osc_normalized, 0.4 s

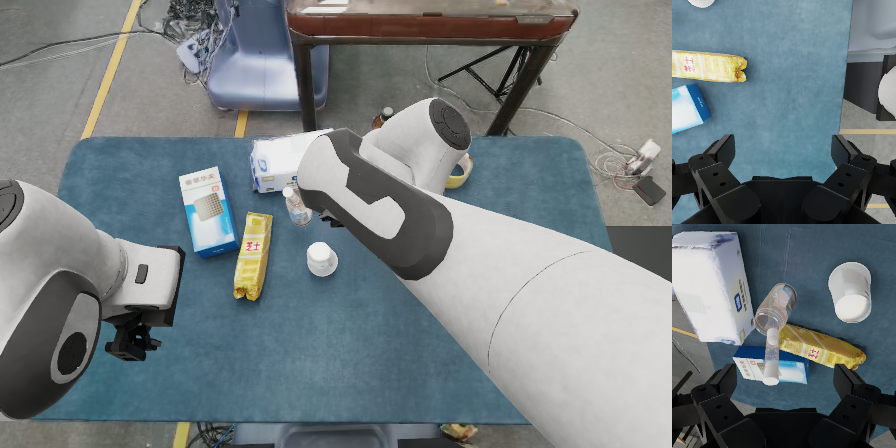R 553 4 244, 20 49 -85, -96 -8 -27, 85. L 325 249 307, -3 2 -100, -100 3 3, 85. Camera 212 -21 873, 40 0 -92, -3 -100 -1

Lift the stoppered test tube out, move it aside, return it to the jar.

[0.038, 0.052, -0.050, 0.015, -0.015, 0.013, -1.00, 0.000, 0.000, 0.000, 0.000, 0.000, 0.000, -1.00]
